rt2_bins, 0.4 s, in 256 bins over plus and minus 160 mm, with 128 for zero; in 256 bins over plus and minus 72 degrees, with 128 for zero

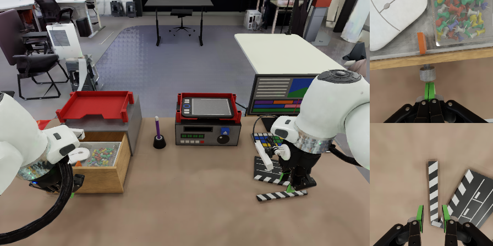R 373 -291 65, 0 0 -100, 99 13 0, 34. L 335 319 88, 20 0 -98, -1 -100 0, 0. Camera -9 15 598, 78 -1 -62, -1 -100 0

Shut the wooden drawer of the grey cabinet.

0 128 128 128 128 128 128 155 183 129 129 128 128 128 255
